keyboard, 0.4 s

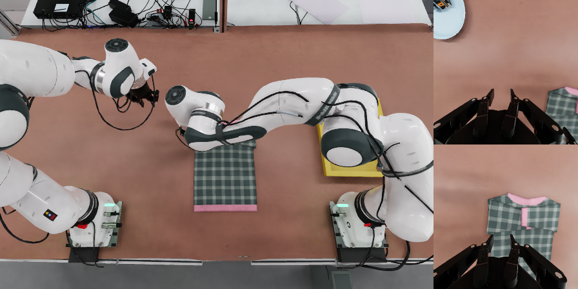R -73 953 393, 14 99 3, 99 -14 3, 44. L -310 923 544, 0 100 0, 100 0 1, 44. Camera 1038, -1 93 36, 100 1 0

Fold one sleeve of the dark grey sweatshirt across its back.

R> a17 f7 s13 j3 x1 L> x1
